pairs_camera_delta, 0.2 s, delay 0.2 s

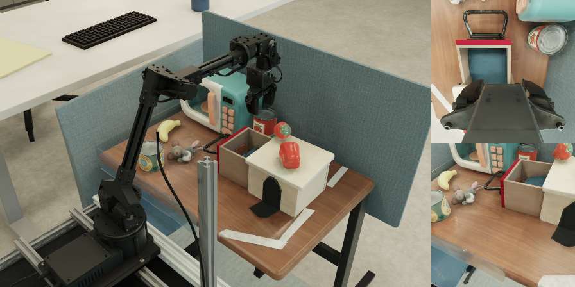R 107 -90 1096, 1 80 59, 65 -46 60, 55. Camera 734, 0 -82 -58

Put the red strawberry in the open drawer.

position x=+33 y=+13 z=-13 rotation rx=-1.3 ry=-0.3 rz=+0.8 grip=+1
